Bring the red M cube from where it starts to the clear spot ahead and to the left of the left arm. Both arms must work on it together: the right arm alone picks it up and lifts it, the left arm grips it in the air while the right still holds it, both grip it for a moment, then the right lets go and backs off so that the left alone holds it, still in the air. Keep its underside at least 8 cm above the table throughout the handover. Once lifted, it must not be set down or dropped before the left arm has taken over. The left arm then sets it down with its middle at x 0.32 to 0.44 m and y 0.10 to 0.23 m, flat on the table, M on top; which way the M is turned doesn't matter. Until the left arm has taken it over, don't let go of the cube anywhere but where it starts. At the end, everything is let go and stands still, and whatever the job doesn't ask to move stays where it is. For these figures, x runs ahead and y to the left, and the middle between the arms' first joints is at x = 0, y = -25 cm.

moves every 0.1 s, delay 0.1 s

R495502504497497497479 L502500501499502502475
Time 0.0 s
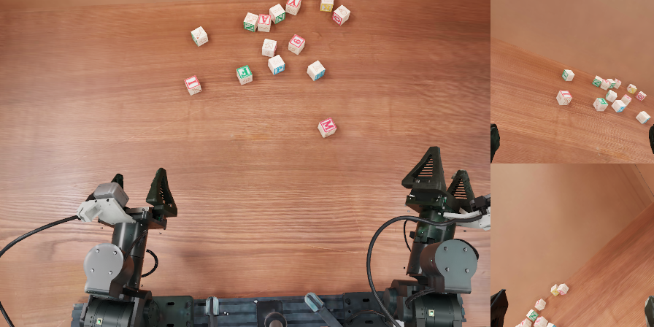C572 R586672306529497596573565480086 L448680305505511599592460500085

R491504508493495495479 L505500502497504505475
R485507513489491491491 L509500503496508508488
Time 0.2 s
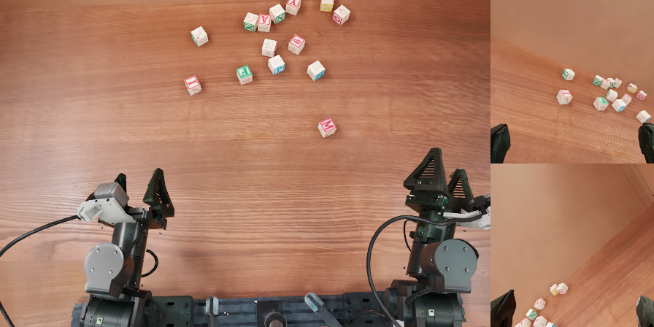C572 R586674306529500596574564478071 L449682305506514599592461500067

R479503516488487487500 L512494503497511511500
R475497517489484485500 L514485504499514513500
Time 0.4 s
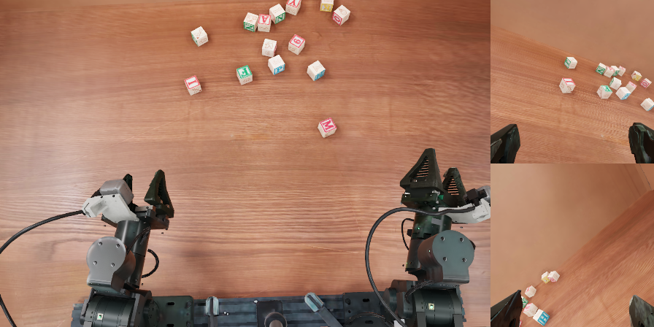C572 R584679309523511597579556475071 L450686305510522597594466498067

R472492518490483484500 L516479505501516513500
R471491519491482484500 L517478506502517513500
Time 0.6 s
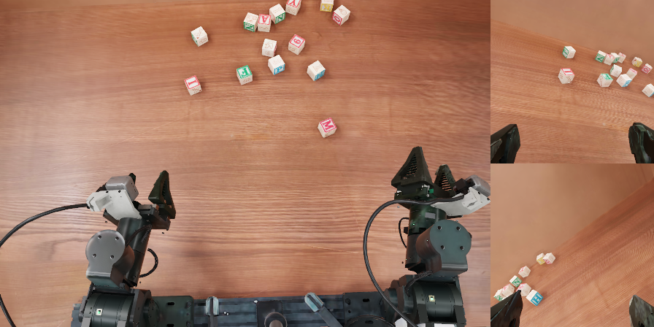C572 R581681311518516597583550476071 L451685306514525596595470495067

R471492519491482484500 L518480507502518513500
R472494519492481485500 L518480508502518513500
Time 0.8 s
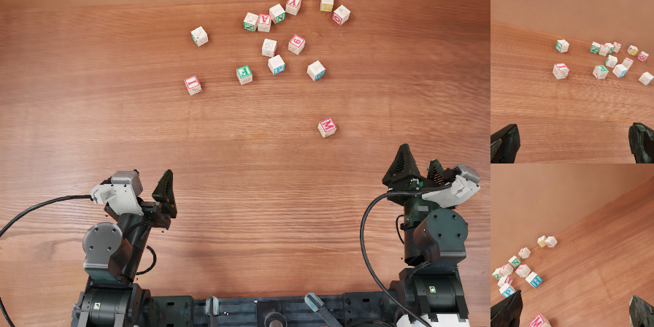C572 R576683315509525596589541481071 L454686307521530593596476486067

R471494520493481485500 L517480508503519512500
R471496521493480485500 L516480509504519511500
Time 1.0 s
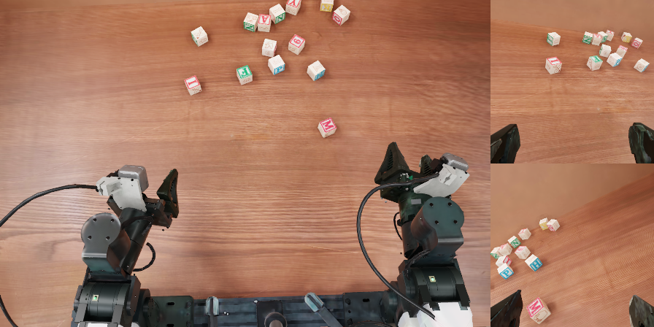C572 R573685317503532595593533486071 L456686308527534590596480479067

R470497521493479486500 L516481510504520510500
R470499522494479486500 L517481511505521510500
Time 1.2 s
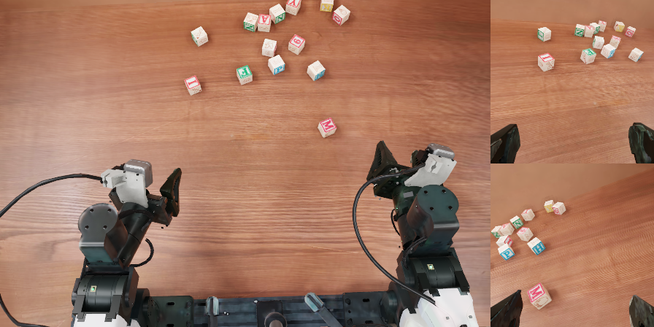C572 R570688319498538592596528491071 L457686309531537588595483474067

R469499522495478487500 L516481511506522509500
R469502522496478487500 L515480512507522508500
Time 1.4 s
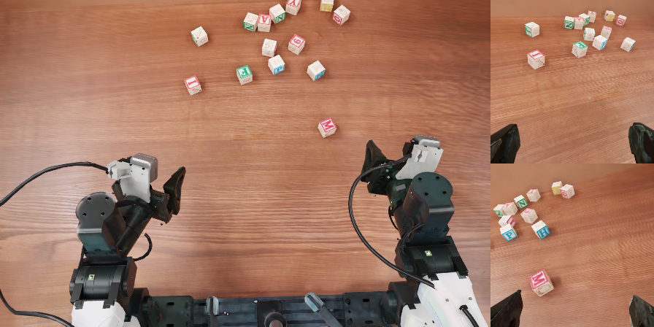C572 R566691322492545589598522498071 L459687311538540584593485465067

R469504522496478487500 L514480513508523507500
R469508522496477488500 L513481514509523506500
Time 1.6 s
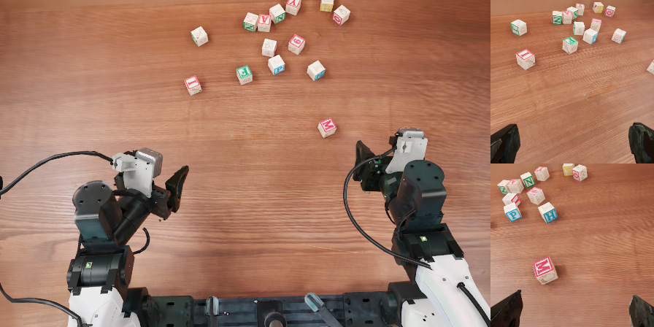C572 R562696325486552584598516507071 L460687313544542579589487457067

R471507523497477489500 L512481514510523505500
R478500518500483492500 L510481510510518503500
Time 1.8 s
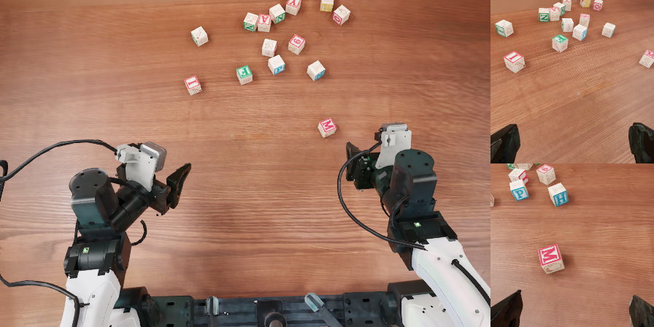C572 R558700327481558579598511516071 L461688315551544574585488449067

R479499517501484493500 L508480511511517502500
R481498517501485494500 L506481512511517501500
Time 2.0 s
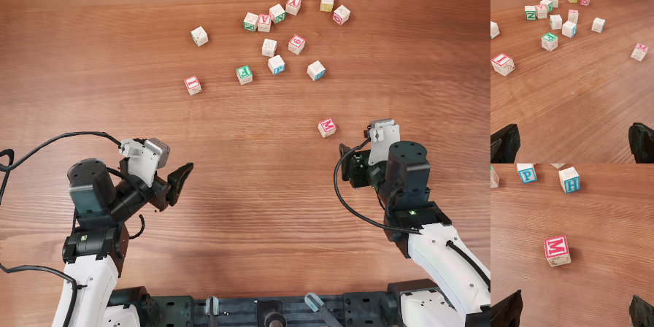C572 R556702329477561576597508522071 L463688316556543571581490442067

R482499518501486495500 L505483513510516501500
R484498516501488496500 L504483512511515500500
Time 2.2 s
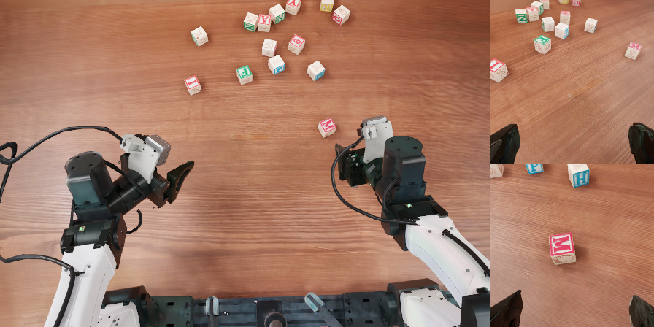C572 R554705330474565572596506529071 L463689318562543566576490436067

R485497515502489497500 L503482512512514499500
R487495515503490497500 L502483511512513499500
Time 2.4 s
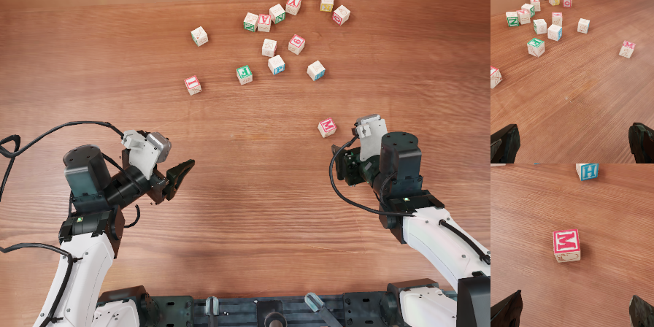C572 R553707331473566570595505532071 L463689319565541564572491432067

R488495514503491498500 L502484510511512499500
R488493515503492498500 L501483509510511499500
